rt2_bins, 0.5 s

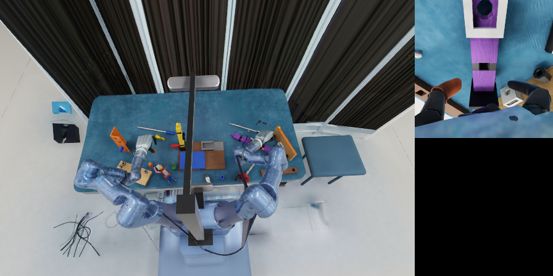R 427 -398 68, -14 -26 -95, 87 -50 1, 61, tips 1 91 125, -9 142 137, -13 79 74, -29 85 66, -47 88 59. L 422 258 107, 5 -48 -88, 100 4 4, 29, tips -2 101 113, 14 129 134, 23 76 91, 36 82 76, 55 87 71. Camera -157 -29 1265, 47 -2 -88, -5 -100 -1

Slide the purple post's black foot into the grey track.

0 128 126 121 126 128 127 113 128 128 128 128 128 128 128 128 128 128 128 128 128 128 128 128 128 128 128 128 128 167 128 128 128 128 128 128 128 128 128 128 128 128 128 128 128
